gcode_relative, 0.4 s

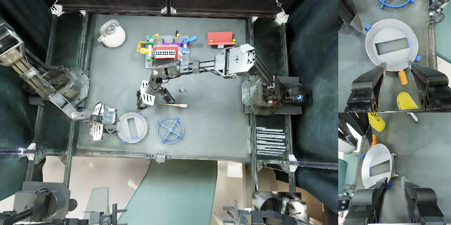R -92 120 55, -54 42 -73, 83 13 -54, 24. L -185 202 78, -6 -58 -81, -99 -5 10, 39. Camera -291 -28 1016, 18 0 -98, 4 -100 0

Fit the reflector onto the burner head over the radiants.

T1 G91 G1 X-1.4 Y13.7 Z1.9 A0.2 B-2.7 C2.5 S23.7
T2 G91 G1 X0.0 Y0.0 Z0.0 A0.0 B0.0 C0.0 S39.5
